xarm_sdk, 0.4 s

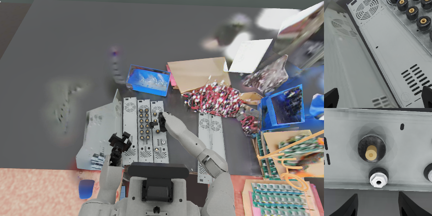R 564 -19 63, 0 0 -100, 98 18 0, 44. L 444 258 164, 78 1 -62, -32 -85 -41, 90. Camera 64 0 1345, 46 0 -89, 5 -100 2
right.set_servo_cartesian([563.8, -18.9, 63.0, -179.9, 0.2, 100.2])
right.set_gripper_position(415)
left.set_servo_cartesian([443.9, 258.1, 164.0, -146.2, -41.7, -44.4])
left.set_gripper_position(846)

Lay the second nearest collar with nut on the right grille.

right.set_servo_cartesian([567.3, -17.3, 45.0, -180.1, -0.1, 100.1])
right.set_gripper_position(419)
left.set_servo_cartesian([442.3, 259.2, 161.8, -146.3, -41.7, -44.4])
left.set_gripper_position(844)
